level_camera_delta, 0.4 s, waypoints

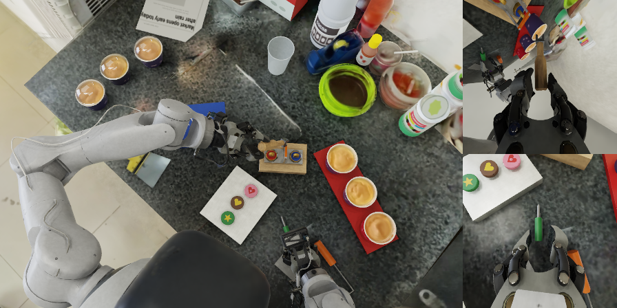R 172 1149 63, -24 66 71, 95 0 33, 33. L 80 959 284, 89 46 -6, 36 -59 72, 26. Camera 1174, 0 97 26, 100 0 0

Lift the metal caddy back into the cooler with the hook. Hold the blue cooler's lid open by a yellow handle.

R505473497495498497513 L500499499580542495474
